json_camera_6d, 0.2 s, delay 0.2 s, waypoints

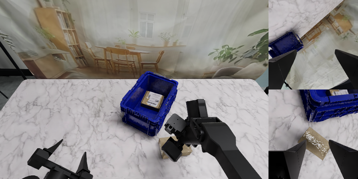R 166 189 602, -18 32 93, 70 -62 35, 52. L -210 202 509, 10 -52 85, -77 -58 -26, 86. Camera 707, 0 -69 -73
{"right": {"position": [0.166, 0.189, 0.602], "rotation": [-0.688, -0.717, 0.108, 0.702, -0.621, 0.348], "gripper": 0.052}, "left": {"position": [-0.210, 0.202, 0.509], "rotation": [-0.629, 0.627, 0.460, -0.771, -0.580, -0.264], "gripper": 0.086}}

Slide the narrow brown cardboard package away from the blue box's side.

{"right": {"position": [0.181, 0.204, 0.617], "rotation": [-0.624, -0.772, 0.119, 0.751, -0.551, 0.364], "gripper": 0.055}, "left": {"position": [-0.210, 0.203, 0.509], "rotation": [-0.630, 0.622, 0.465, -0.769, -0.584, -0.260], "gripper": 0.086}}
